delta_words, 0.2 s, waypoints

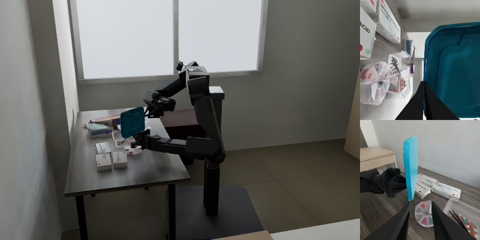R -192 630 1797, -60 18 -78, -79 -3 61, 33. L -250 699 1663, -77 0 64, 0 -100 0, 1. Base. Camera 829, 0 34 94, 100 0 0

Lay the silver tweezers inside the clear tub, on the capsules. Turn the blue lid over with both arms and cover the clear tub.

R right 11 up 3 near 23 tipnear 6 cw 2 tipleft 3 open 1 L right 0 cw 1 close 1 B500500500
